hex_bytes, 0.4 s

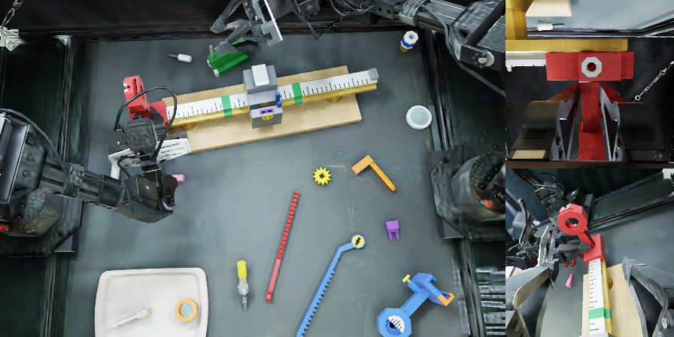R -64 663 435, -92 25 -31, -17 46 87, 65. L -219 774 334, -22 23 95, -97 -2 -22, 18. Camera 885, 0 96 27, 100 0 0

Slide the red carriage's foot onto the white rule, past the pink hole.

8008008008008008000008007857FE800800800FFF
